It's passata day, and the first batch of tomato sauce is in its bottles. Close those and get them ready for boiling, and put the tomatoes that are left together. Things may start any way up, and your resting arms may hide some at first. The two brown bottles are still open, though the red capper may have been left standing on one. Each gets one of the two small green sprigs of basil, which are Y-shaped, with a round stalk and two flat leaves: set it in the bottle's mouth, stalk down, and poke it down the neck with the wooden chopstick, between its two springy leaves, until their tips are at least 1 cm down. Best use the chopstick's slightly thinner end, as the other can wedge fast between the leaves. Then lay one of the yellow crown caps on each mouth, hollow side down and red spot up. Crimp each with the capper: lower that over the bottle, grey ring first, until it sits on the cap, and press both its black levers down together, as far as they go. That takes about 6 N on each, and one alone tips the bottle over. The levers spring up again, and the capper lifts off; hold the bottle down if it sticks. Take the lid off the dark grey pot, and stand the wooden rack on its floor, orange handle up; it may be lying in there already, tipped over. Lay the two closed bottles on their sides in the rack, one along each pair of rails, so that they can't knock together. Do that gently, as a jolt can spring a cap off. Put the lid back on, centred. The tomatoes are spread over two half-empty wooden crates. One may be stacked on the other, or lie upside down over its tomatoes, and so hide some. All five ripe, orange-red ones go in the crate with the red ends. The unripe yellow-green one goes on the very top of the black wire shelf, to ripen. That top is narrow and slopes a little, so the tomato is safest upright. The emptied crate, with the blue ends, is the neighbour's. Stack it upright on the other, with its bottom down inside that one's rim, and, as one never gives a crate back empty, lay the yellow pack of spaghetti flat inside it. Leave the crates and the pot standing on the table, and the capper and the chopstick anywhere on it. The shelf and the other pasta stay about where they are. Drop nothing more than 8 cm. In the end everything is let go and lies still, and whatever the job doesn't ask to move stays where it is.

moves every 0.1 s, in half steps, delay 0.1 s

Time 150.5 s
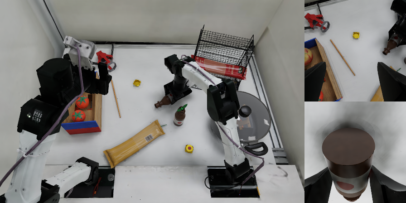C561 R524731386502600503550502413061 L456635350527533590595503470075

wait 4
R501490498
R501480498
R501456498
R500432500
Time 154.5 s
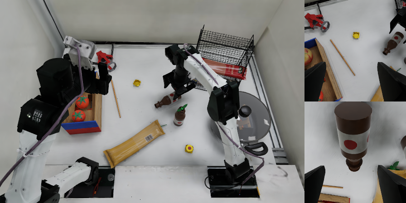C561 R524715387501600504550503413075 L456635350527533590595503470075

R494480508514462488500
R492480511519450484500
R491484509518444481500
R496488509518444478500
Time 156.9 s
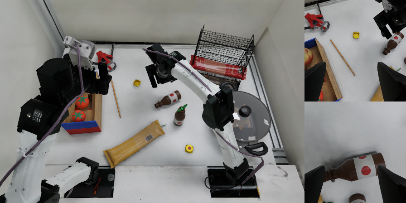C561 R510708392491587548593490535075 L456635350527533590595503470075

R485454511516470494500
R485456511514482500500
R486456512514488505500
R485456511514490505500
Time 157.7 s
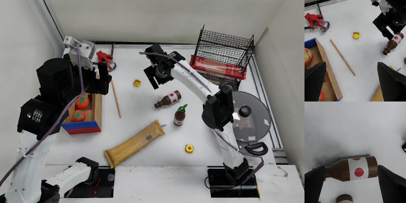C561 R510708392490587548587485547075 L456635350527533590595503470075

R486456510513494506500
R486456510513494506500
R486456510513494506500
R486456510513494506500
R486456510513494506500
R486456510513494506500
R486458510513494506500
R489460509513496506500
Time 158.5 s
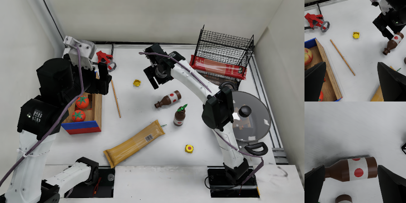C561 R509707392489587548586484548075 L456635350527533590595503470075

R491466509510498507500
R494476508507498505500
R495486507
R497488505
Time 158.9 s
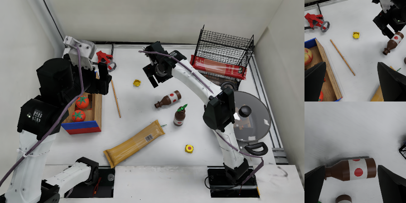C561 R508703392487585551586484549075 L456635350527533590595503470075

R497492505
R498492503
R498492503
R498492503
R500498500500488493500
R502502494496476485500
R504508488490464476500
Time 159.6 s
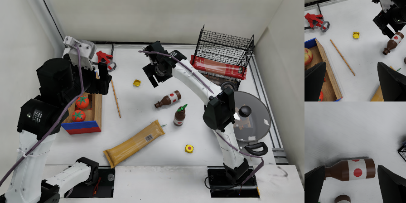C561 R508703392486585551585483551075 L456635350527533590595503470075

R507522480486458468500
R511544474480454462500
R516566467475454456500
R519572467472454453500
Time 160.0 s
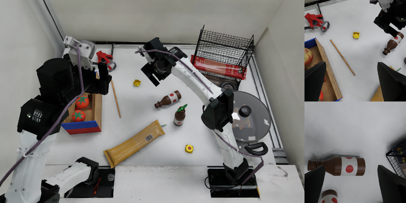C561 R508699391485586549572476565075 L456635350527533590595503470075

R521564471473454454500
R521558471475454456500
R525554468475454456500
R523552470475454456500
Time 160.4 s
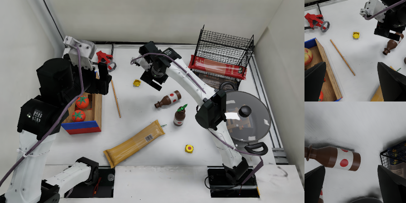C561 R509703388490591540552470580075 L456635350527533590595503470075

R523554470476454454500
R526554470476454451500
R529554469476454451500
R529552472476454451500
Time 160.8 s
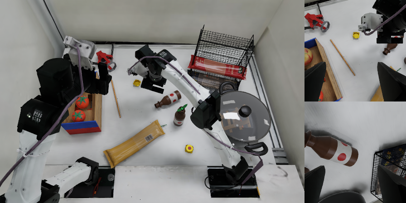C561 R510706384496594533528470591075 L456635350527533590595503470075

R531550473477454450500
R533548474478454451500
R534548472477454450500
R534548472477454450500
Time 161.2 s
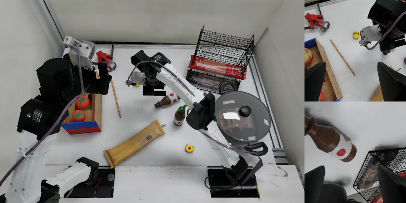C561 R512708381503596528506472596075 L456635350527533590595503470075

R534546472477454450500
R534552472478456448500
R534552472477458450500
R531540480483466459500
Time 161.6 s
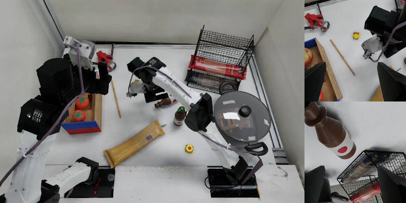C561 R514712378515596524478480595075 L456635350527533590595503470075

R529530483485468462500
R531528483483468461500
R526518487489472468500
R524512487491476471500
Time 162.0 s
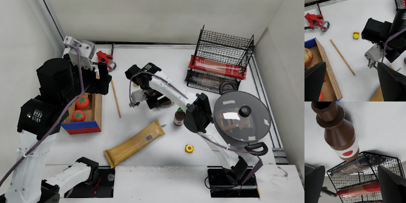C561 R516716376524595521461490592075 L456635350527533590595503470075

R524510487490478473500
R520500492495484479500
R519496494496490485500
R520498492498494486500
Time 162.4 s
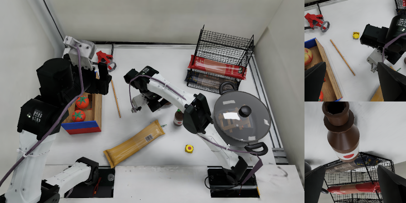C561 R517718375529593520452496588075 L456635350527533590595503470075

R520496492496496488500
R520496492498498489500
R517494493498498489500
R517494493498498489500
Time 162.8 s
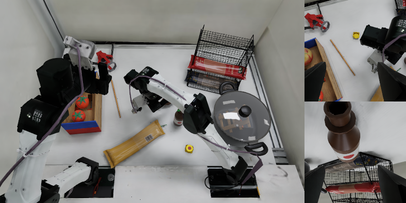C561 R517718375530593521451497587075 L456635350527533590595503470075

R520494492498500489500
R519494491498500489500
R520494492498500489500
R519494491498500489500
R519494491498500489500
R519494491497500490500
R519494491497500490500
R520494492497500490500
R520494492497500490500
R519494491497500490500
R519494491497500490500
R519494491497500490500
R519494491497500490500
R519494491497500490500
R519494491497500490500
R517496493497500490500
R515498493499500492500
R511500495
R507500497
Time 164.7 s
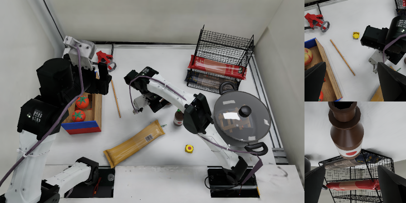C561 R519717375533592520450499587075 L456635350527533590595503470075

hold
hold
hold
R506516502
R513530506
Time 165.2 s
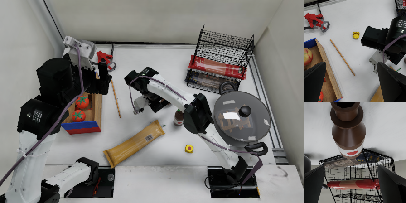C561 R519717374534592520450499587075 L456635350527533590595503470075

R514548508
R509552516
R501548520505500506500
R497538522507500507500
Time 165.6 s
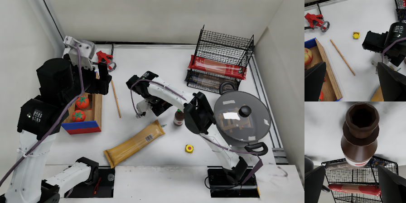C561 R522723372537591518450504586075 L456635350527533590595503470075

R498530523507500507500
R500524524505502506500
R501522523505502506500
R504522522504502505500
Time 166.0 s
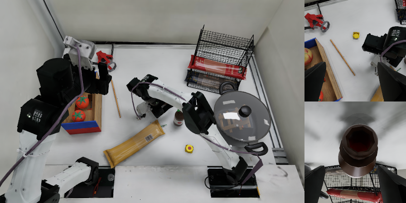C561 R522727373536591519449502586075 L456635350527533590595503470075

R506522519
R507522517
R507524517
R507522515
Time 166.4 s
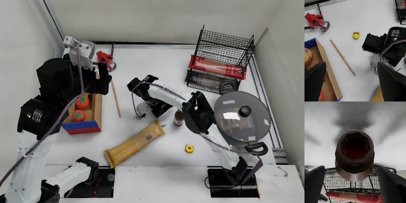C561 R522729374535592520449501586075 L456635350527533590595503470075

R507518515
R506514516
R507512515
R507512515
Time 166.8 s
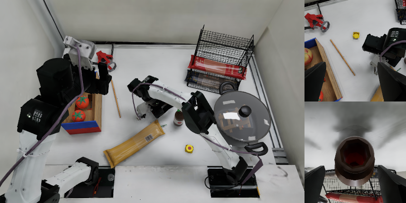C561 R522730374535592520449501586075 L456635350527533590595503470075

R507512515
R505512513
R507512515
R507512515
R507512515
R507512515
R505512513
R506510512
R504510505
